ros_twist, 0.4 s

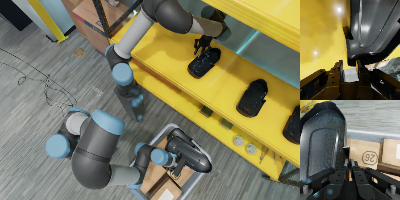R 563 57 18, 48 17 -86, 8 -99 -15, 4. L 253 749 93, 4 -66 -75, 97 -14 18, 28. Camera 382 0 1082, -19 25 -95, 80 60 0

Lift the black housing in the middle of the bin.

right_twist: {linear: {x: 0.073, y: 0.135, z: 0.165}, angular: {x: 0.03, y: 0.02, z: 0.31}}
right_gripper: {position: 0.000}
left_twist: {linear: {x: 0.000, y: 0.000, z: 0.000}, angular: {x: 0.00, y: 0.00, z: 0.00}}
left_gripper: {position: 0.027}
